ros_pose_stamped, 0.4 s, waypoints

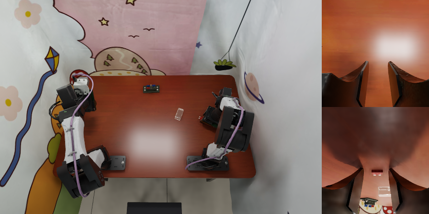R 239 -259 12, 6 12 -99, -88 47 1, 43. L 267 320 149, 76 0 -65, 0 -100 1, 33. Camera -179 -43 970, 46 2 -89, 1 -100 -2
right_pose: {position: {x: 0.2391, y: -0.2595, z: 0.0119}, orientation: {x: -0.514, y: 0.855, z: 0.037, w: 0.056}}
right_gripper: {position: 0.0428}
left_pose: {position: {x: 0.2668, y: 0.3203, z: 0.1486}, orientation: {x: 0.909, y: 0.001, z: 0.418, w: 0.003}}
left_gripper: {position: 0.0326}

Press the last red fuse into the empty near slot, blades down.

right_pose: {position: {x: 0.2383, y: -0.2585, z: 0.0141}, orientation: {x: -0.514, y: 0.855, z: 0.038, w: 0.052}}
right_gripper: {position: 0.0000}
left_pose: {position: {x: 0.2666, y: 0.3202, z: 0.1481}, orientation: {x: 0.910, y: -0.001, z: 0.415, w: 0.004}}
left_gripper: {position: 0.0325}
